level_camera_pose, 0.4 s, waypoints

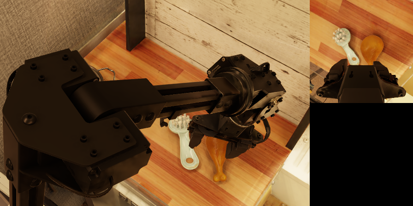R 86 555 282, -22 97 7, 96 23 -18, 45. Camera 611, 0 84 54, 100 0 0
R522639320478597507596523482045

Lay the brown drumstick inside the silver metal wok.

R526639318479598505596522483046
